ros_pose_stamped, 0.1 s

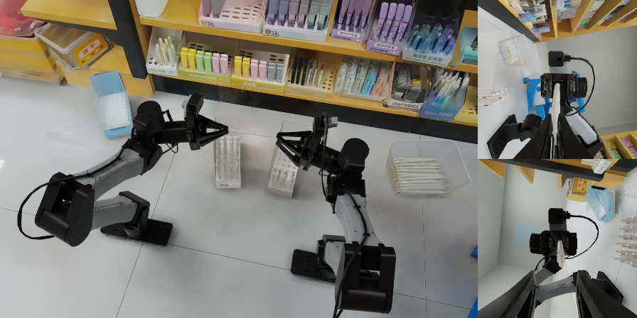R 210 -90 279, 25 97 5, 19 0 -98, 39. L 214 63 273, 26 -97 3, -15 -1 99, 7. Camera -379 -109 1100, 52 12 -84, 21 -98 0
right_pose: {position: {x: 0.2105, y: -0.0901, z: 0.2791}, orientation: {x: -0.690, y: 0.021, z: -0.156, w: 0.707}}
right_gripper: {position: 0.0385}
left_pose: {position: {x: 0.2144, y: 0.0635, z: 0.2726}, orientation: {x: 0.697, y: 0.038, z: 0.147, w: 0.701}}
left_gripper: {position: 0.0071}

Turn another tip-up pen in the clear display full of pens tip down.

right_gripper: {position: 0.0395}
left_pose: {position: {x: 0.2113, y: 0.0632, z: 0.2782}, orientation: {x: 0.689, y: 0.023, z: 0.157, w: 0.707}}
left_gripper: {position: 0.0000}
